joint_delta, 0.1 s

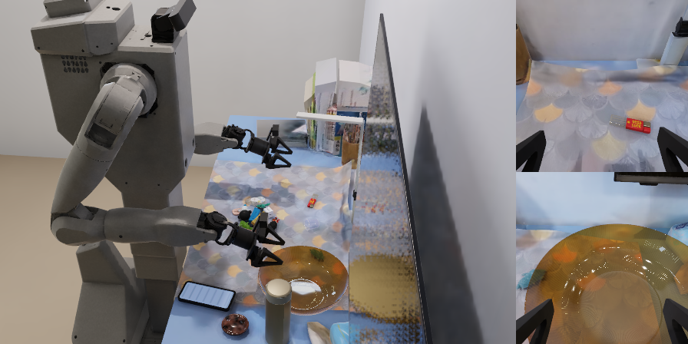R joints 31 -5 -3 125 -4 -26 0, 445 -259 138, 93 -2 -37, -1 -100 2, 89. L joints -31 3 2 -127 4 27 1, 448 234 151, 93 -2 -36, -2 -100 1, 89. Camera 497 -1544 1304, -7 82 -56, 100 9 0

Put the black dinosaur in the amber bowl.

R502485502504506495514479 L499516503498497506516500
